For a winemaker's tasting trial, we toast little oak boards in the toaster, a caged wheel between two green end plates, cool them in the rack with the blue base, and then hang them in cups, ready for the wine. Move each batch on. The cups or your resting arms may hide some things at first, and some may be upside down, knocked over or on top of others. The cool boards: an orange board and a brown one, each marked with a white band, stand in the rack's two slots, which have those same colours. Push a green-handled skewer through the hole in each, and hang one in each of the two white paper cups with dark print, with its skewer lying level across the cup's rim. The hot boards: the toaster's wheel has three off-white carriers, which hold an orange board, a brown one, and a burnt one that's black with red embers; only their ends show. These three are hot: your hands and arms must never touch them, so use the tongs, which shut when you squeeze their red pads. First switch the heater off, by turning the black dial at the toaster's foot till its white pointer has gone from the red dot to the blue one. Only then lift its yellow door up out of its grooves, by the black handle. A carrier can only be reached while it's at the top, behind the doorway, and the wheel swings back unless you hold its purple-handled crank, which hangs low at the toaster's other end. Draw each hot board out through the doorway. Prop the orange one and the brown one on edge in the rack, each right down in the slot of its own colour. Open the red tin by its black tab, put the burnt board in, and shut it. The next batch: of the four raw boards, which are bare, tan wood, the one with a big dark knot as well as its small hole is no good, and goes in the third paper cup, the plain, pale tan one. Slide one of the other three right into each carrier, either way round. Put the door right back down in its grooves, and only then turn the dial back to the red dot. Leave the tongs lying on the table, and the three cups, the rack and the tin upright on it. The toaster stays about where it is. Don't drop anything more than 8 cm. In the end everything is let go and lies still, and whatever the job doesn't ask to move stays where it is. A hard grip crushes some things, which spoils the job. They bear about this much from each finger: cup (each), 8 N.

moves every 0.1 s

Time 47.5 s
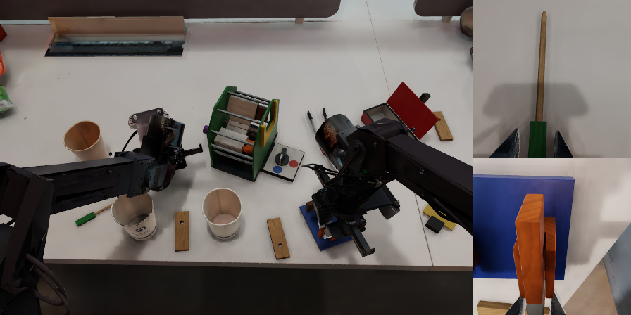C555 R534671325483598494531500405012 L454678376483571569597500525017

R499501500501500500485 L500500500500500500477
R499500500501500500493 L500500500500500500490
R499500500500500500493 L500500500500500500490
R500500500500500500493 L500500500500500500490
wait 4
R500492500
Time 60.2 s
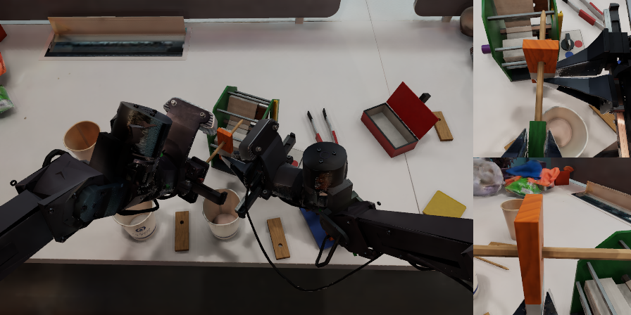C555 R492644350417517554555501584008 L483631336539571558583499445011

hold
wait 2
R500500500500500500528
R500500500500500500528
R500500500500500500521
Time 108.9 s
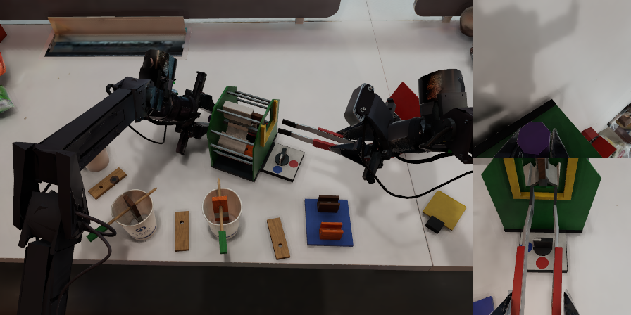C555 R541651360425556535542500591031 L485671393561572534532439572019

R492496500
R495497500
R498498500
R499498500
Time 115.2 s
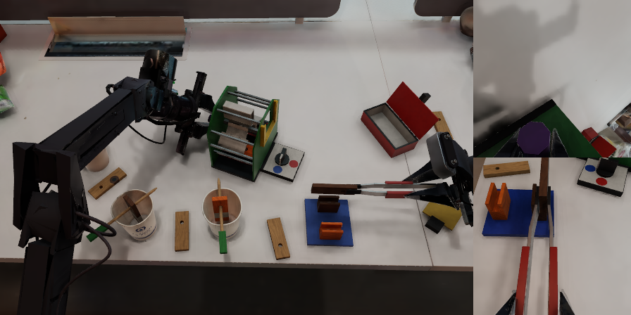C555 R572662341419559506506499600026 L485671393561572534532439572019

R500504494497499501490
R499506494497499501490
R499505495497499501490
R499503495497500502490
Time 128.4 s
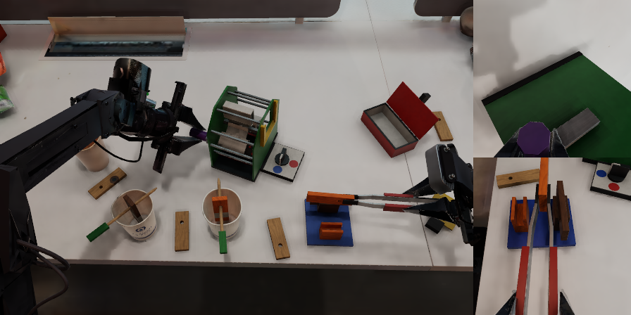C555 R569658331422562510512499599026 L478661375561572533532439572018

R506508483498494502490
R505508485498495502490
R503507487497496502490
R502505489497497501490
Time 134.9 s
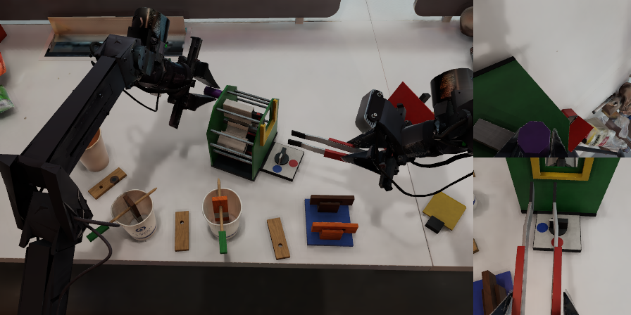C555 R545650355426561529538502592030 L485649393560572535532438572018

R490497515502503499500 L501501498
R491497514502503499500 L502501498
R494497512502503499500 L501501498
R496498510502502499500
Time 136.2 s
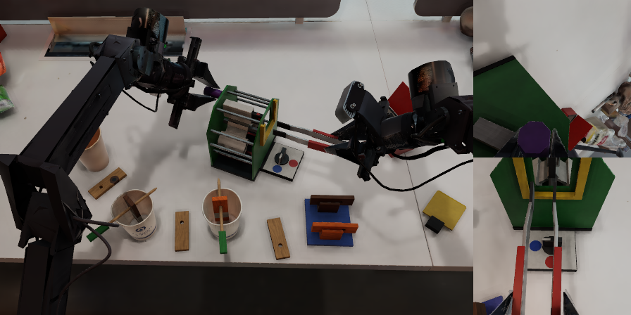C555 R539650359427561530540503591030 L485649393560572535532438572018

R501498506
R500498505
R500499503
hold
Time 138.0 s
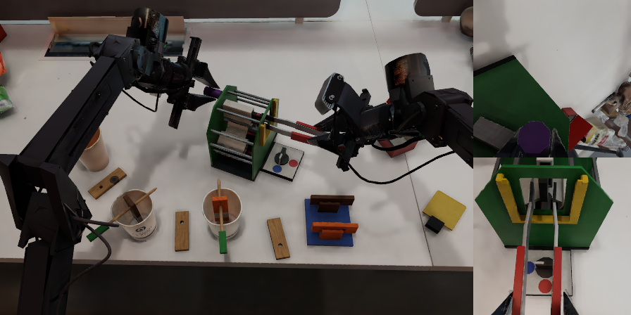C555 R532650364427561531541502591030 L485649393560572535532438572018

R493499504
R495499503
R498499502
hold
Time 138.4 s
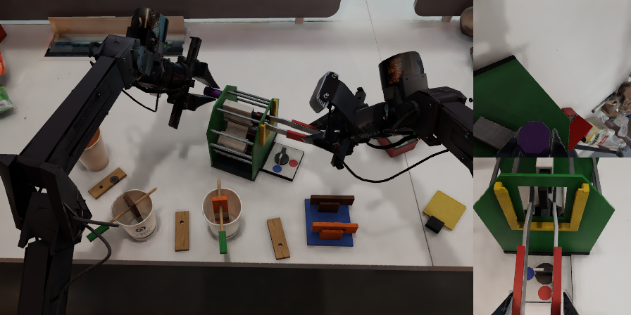C555 R530650365427561531541502591030 L485649393560572535532438572018

hold
hold
R500500500501501500490
hold
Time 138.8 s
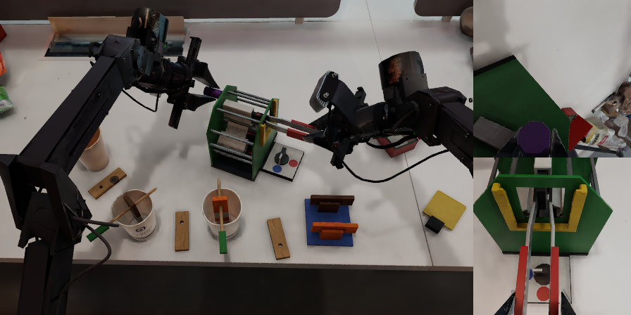C555 R530650365427561532541501591027 L485649393560572535532438572018

R500500499500500500486
R500499499500500500487
R500499499500500500488
R500499499500500500488
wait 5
R507500497
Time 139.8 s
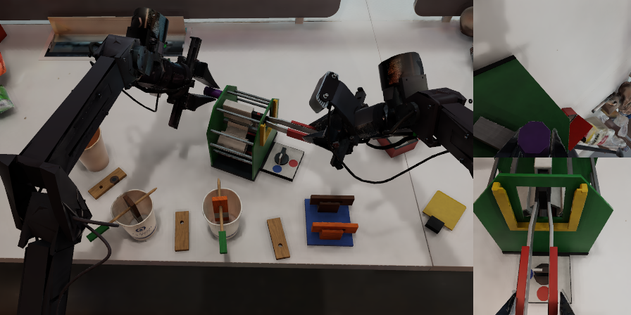C555 R530650365427561532541501591026 L485649393560572535532438572018

R513500495
R519500492
R523500490
R524500489
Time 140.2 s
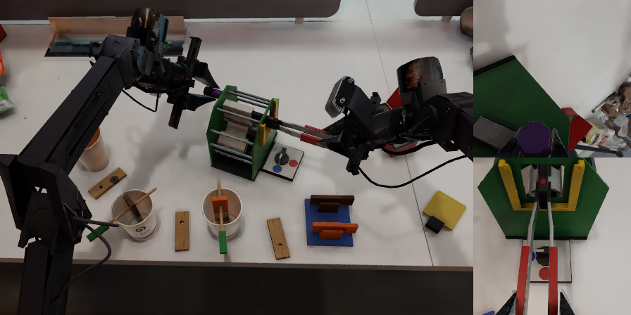C555 R537650362428561532542502591026 L485649393560572535532438572018

R524500490
R523500490
R524500489
R524500489
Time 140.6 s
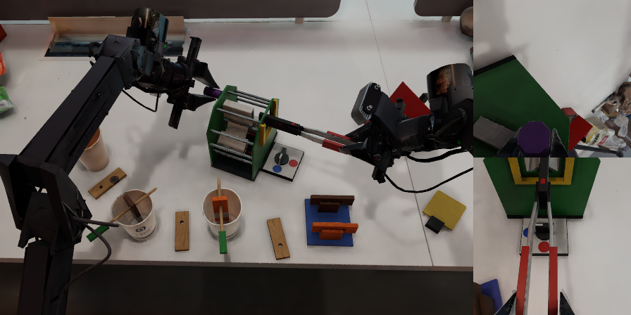C555 R547650358428561533543501590026 L485649393560572535532438572018

R522499489
R523500492499502499490
R525501495497507498490
R529502500496513496490
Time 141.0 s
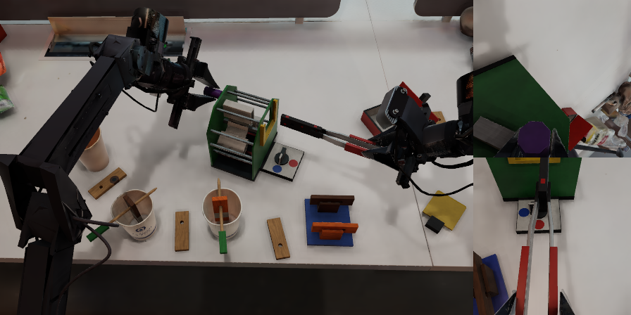C555 R557650355432563536548502588026 L485649393560572535532438572018

R531503504495516495490
R531503506494518494490
R531503507494519494490
R532503506494519494490
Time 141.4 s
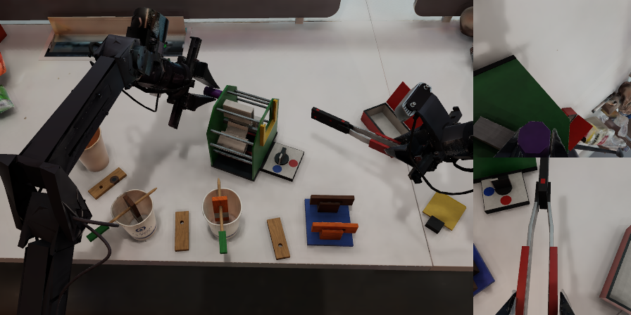C555 R568650356446571545567504574026 L485649393560572535532438572018

R533503506494519495490
R533503507494519495490
R531503506495518495490
R520501505497512496490
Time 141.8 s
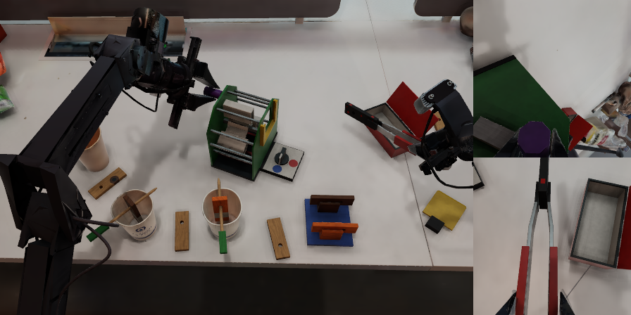C555 R579652358461578550582504558026 L485649393560572535532438572018

R517501504497510497490
R517500504497510497490
R518501504497510497490
R516502503497509497490
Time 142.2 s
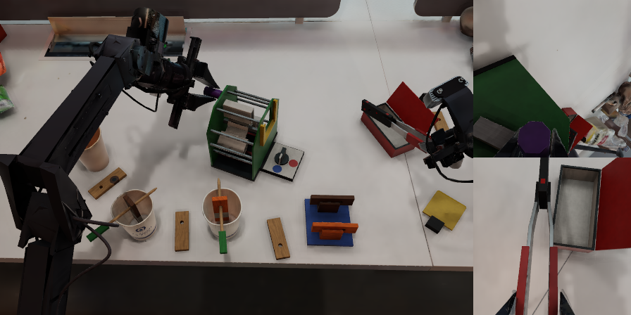C555 R584651358470580551588502548026 L485649393560572535532438572018

R510502503498506498490
R508503503498505498490
R509503503498505499490
R510503503498505498490
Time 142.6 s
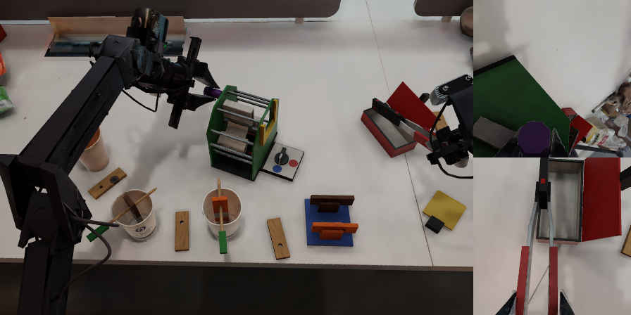C555 R587651359475582551591501542026 L485649393560572535532438572018

R510503503498505498490
R510503502498505498490
R507503502499503499490
R504503502
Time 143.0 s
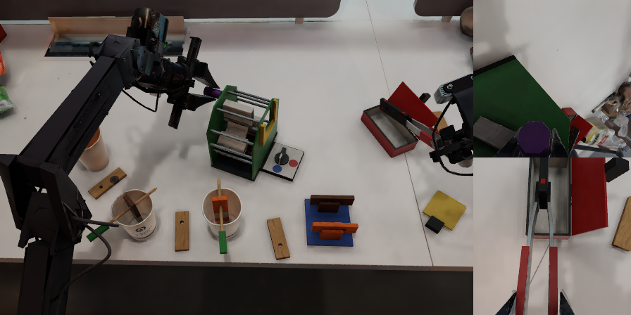C555 R589651359478583551592501538026 L485649393560572535532438572018

R503503502
R503503502
R503503502
R502503502
R502501502
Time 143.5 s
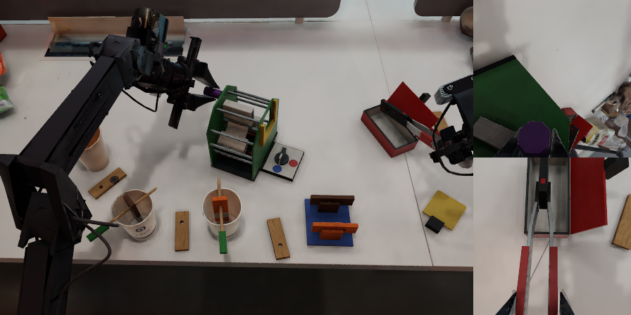C555 R590652359478583551593501538026 L485649393560572535532438572018

R501500502
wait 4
R500505500
R500510500
R499515500
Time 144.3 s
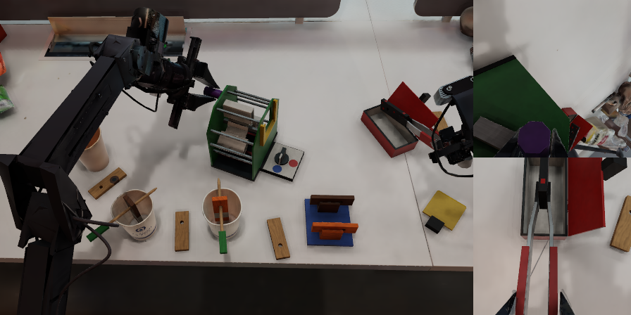C555 R590654360479583552593500538026 L485649393560572535532438572018

R499517499
R499511499
R499510499
R499509500
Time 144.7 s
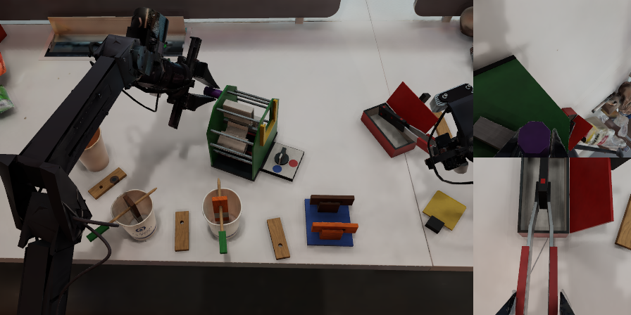C555 R590657360479583552593500538026 L485649393560572535532438572018

R499511499
R499508499
R499508499
R499509499
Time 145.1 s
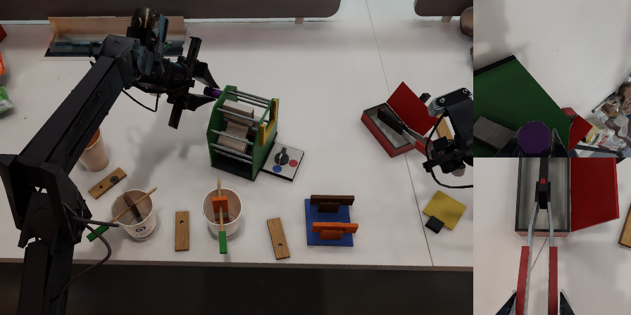C555 R590660360479583552593500538026 L485649393560572535532438572018

R499510499
R499507499
R499504499
R499503498
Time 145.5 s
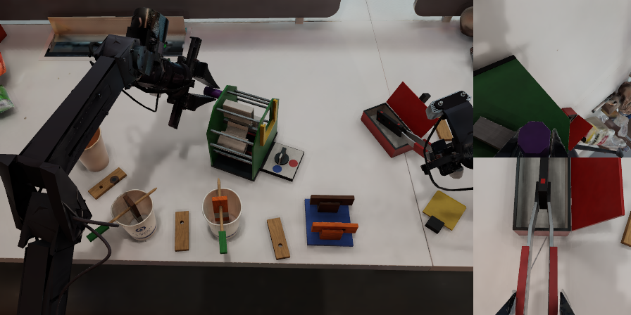C555 R590662360479583552593500538026 L485649393560572535532438572018

R499503498499500500514
R499502498499500500505
R499502498
R499502498499500500495
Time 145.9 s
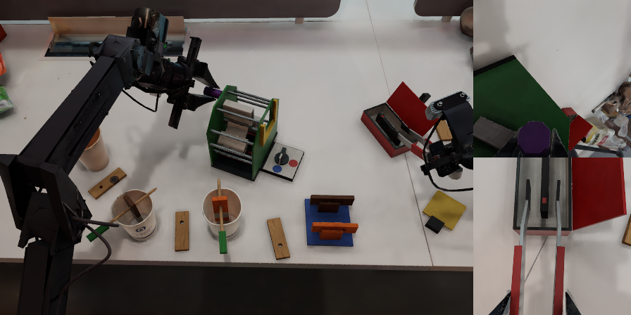C555 R590662360479583552593500538033 L485649393560572535532438572018

R499502498
hold
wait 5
R500492500
R500485500
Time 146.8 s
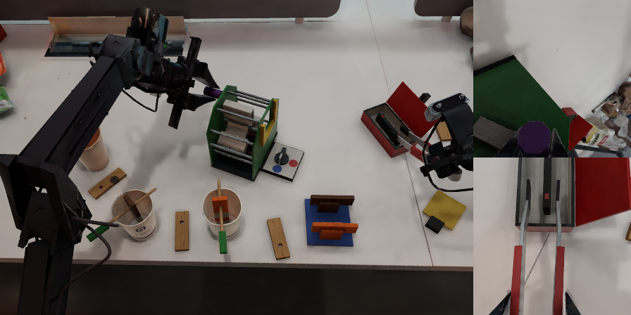C555 R590662359479584550593501538033 L485649393560572535532438572018

R495474501502498502500
R489466501505495503500
R484474500506492504500
R482486500506491504500
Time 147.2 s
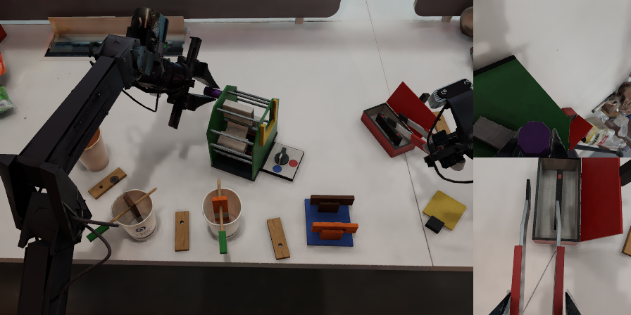C555 R587654359475581553591502541033 L485649393560572535532438572018

R481496500506490504500
R478499501508489505500
R476508503510488506500
R475517504511487506500
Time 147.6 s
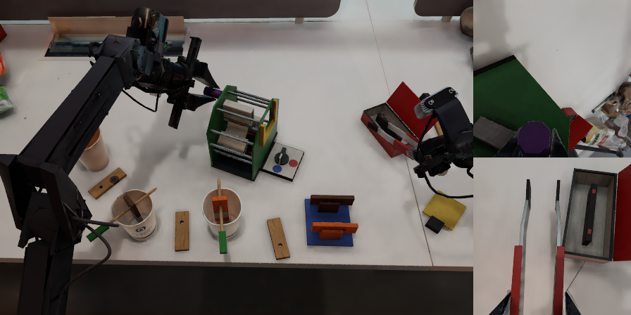C555 R580656359464576554586504551033 L485649393560572535532438572018

R481516504510489504500
R485515505509491503500
R487514505508493503500
R488514504506493503500
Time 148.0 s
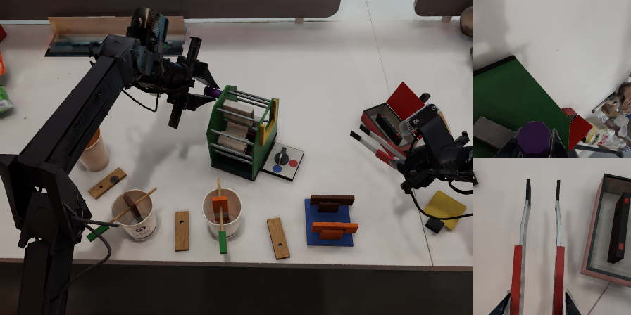C555 R574665359454569556579503561033 L485649393560572535532438572018

R490511503505494502500
R492507503505495502500
R493505502505496502500
R493504502504496502500
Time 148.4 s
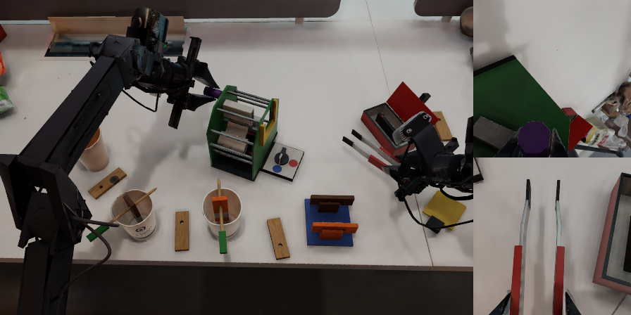C555 R571669359451567556577502564033 L485649393560572535532438572018

R494503502504496501500
R494504502503496501500
R494504502503497502500
R494504502503497502500
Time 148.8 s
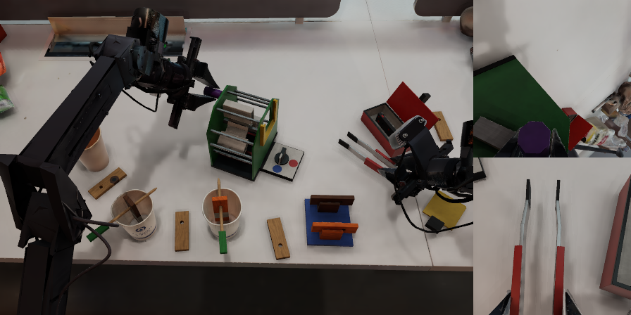C555 R570672359449565556575502566033 L485649393560572535532438572018

R495501502503497501500
R497499501502498501500
R498498501
R498498501
R498498501
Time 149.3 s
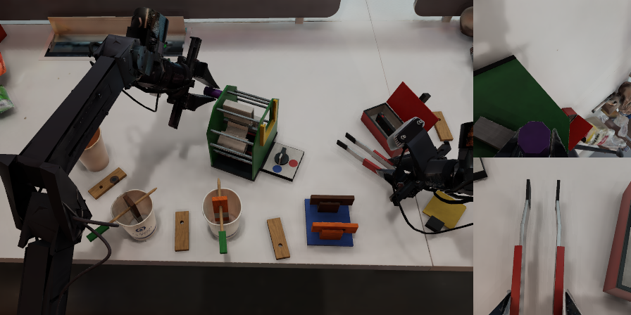C555 R569672359449565556575502566033 L485649393560572535532438572018

R498498501
R499499501
hold
hold
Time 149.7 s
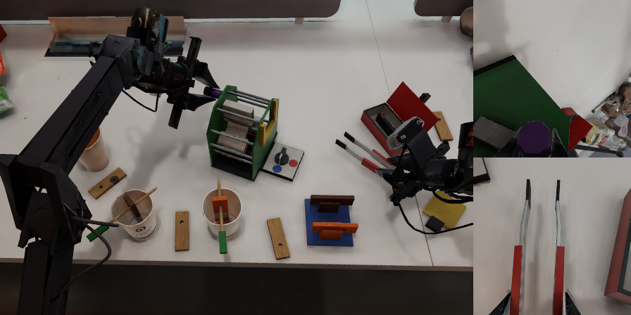C555 R569672360448564556574502567033 L485649393560572535532438572018

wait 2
R500504500
R500508500
R500510499501500500500
R500506499
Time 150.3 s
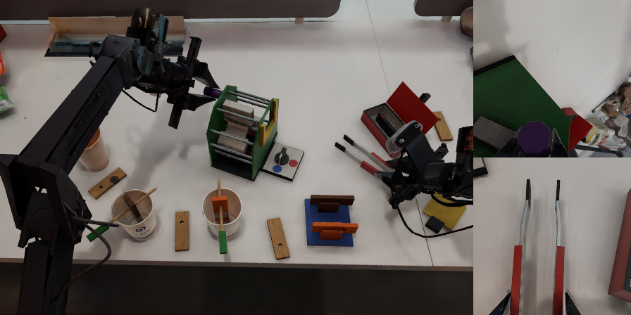C555 R569674359447563557574501567033 L485649393560572535532438572018

R500504500
R500505501
R500508500
R500508499
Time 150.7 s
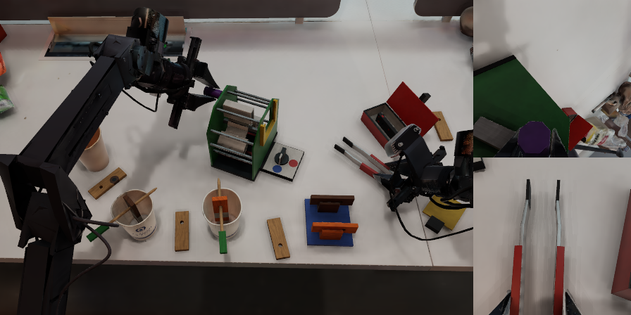C555 R569677360447563557574501567033 L485649393560572535532438572018

R500505500
hold
R500500500501499500523
R500500500500499500523
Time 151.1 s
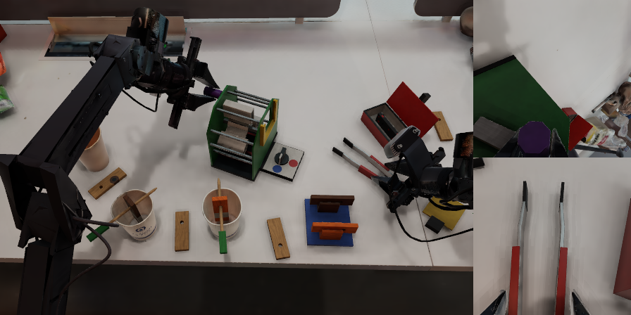C555 R569677360447563557573500568048 L485649393560572535532438572018

R500500500500500499514
hold
hold
hold
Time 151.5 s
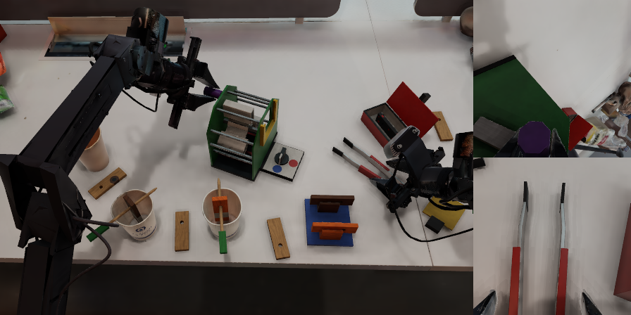C555 R569677360447563557573500568055 L485649393560572535532438572018

hold
hold
hold
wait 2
R502492498
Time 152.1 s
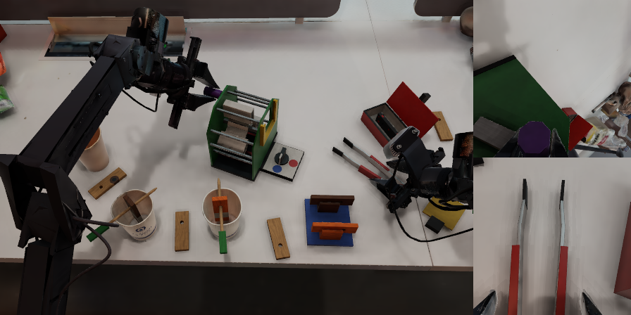C555 R569677359448563557574500568055 L485649393560572535532438572018

R503484497
R507468499500501499500
R510457501500502498500
R517454513499507493495
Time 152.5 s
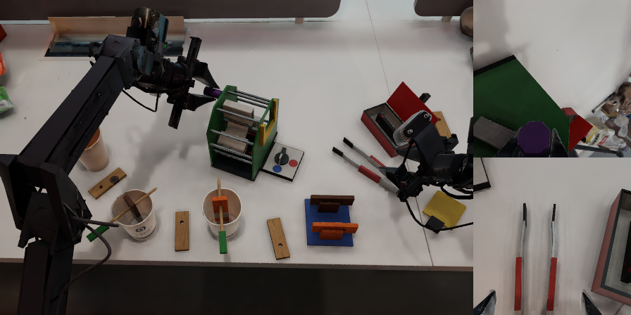C555 R572664360451564558575498566055 L485649393560572535532438572018

R521459523497511488495
R523467529495513485492
R523473531494514485494
R524487530494515486493
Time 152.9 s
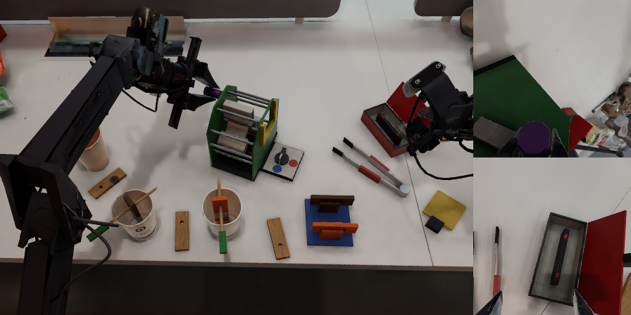C555 R580650373473573562582484554046 L485649393560572535532438572018

R523496526494514487495
R517500519495510490500
R515502516496509492495
R513503516497508492500
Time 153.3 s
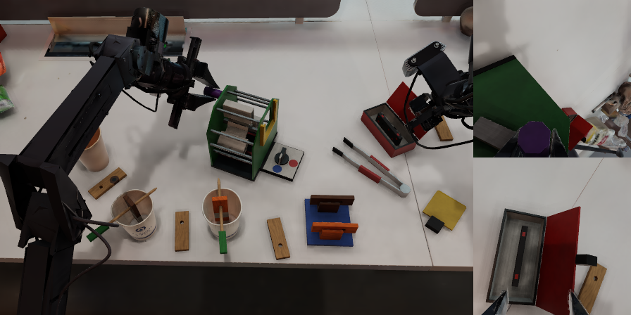C555 R586649381491579561586476545039 L485649393560572535532438572018

R513503515498508493500
R511503513498506494500
R509502511499505496500
R507502508499505496500
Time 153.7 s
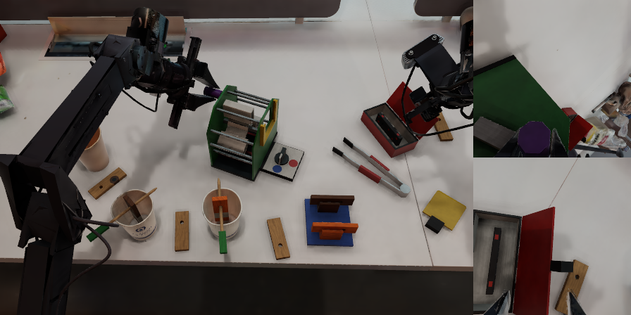C555 R590650385500581559587470540038 L485649393560572535532438572018

R506502507499504497500
R506502507499504497500
R506502507499504497500
R506502507499504497500
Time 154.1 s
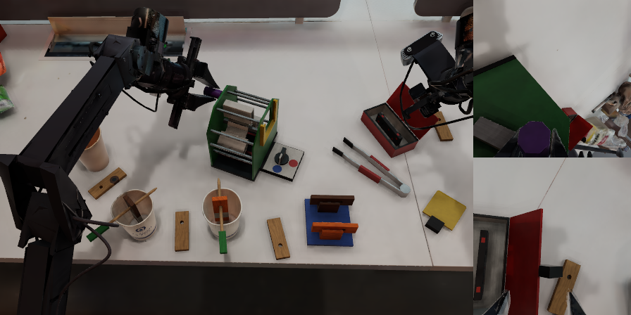C555 R591650388505581558587467538038 L485649393560572535532438572018

R504502506500503498500
R503502503
R502501502
R501500502
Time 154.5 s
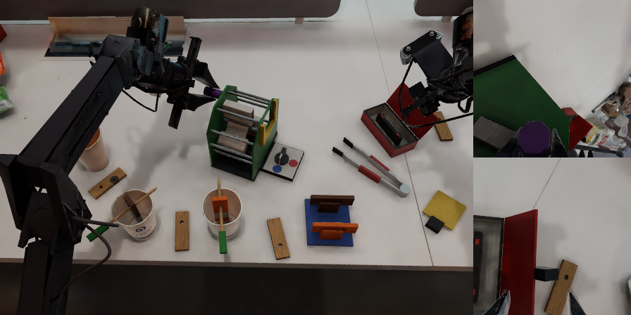C555 R592650388507581558587467537038 L485649393560572535532438572018

hold
hold
hold
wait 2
R501504504
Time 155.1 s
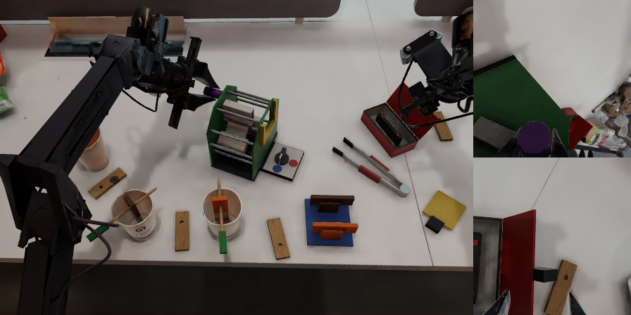C555 R592651389508581558587466536038 L485649393560572535532438572018

R501509508
R502514510
R502516511
R503515512
